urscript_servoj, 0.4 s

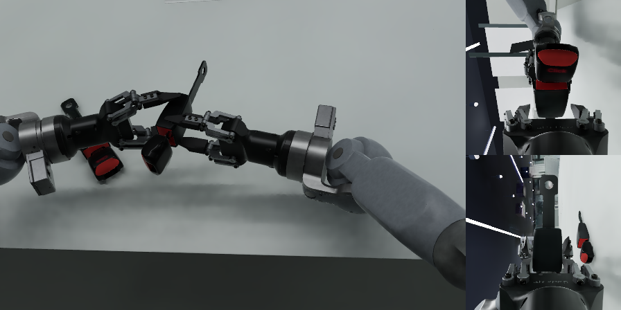R joints -25 66 -46 50 118 -40 -47, 534 72 122, 22 97 6, -2 7 -100, 51. L joints 5 -48 85 -59 36 -30 -53, 569 71 121, 32 -94 -10, -3 9 -100, 71. Camera -4 -204 862, 54 20 -82, 10 -98 -17
servoj([-0.4427, 1.1600, -0.8048, 0.8809, 2.0528, -0.6960, -0.8143]) # right
rq_move(127) # right
servoj([0.0894, -0.8349, 1.4876, -1.0228, 0.6226, -0.5249, -0.9171]) # left
rq_move(77) # left

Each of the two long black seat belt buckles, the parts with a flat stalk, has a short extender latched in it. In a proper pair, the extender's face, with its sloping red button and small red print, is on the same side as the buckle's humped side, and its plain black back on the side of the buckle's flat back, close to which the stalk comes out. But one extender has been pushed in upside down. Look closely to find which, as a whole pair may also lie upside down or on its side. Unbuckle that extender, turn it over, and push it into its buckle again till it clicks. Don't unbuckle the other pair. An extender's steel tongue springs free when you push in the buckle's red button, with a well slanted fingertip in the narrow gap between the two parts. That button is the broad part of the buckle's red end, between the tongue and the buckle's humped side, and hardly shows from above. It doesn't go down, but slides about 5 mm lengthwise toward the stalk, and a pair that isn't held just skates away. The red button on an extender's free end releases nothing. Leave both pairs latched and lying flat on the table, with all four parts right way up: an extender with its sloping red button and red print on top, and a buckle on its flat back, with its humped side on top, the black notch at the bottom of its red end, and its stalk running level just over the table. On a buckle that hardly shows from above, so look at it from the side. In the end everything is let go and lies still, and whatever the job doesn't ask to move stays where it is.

rq_move(229) # right
servoj([0.0822, -0.8374, 1.5015, -1.0226, 0.6180, -0.5227, -0.9207]) # left
rq_move(85) # left
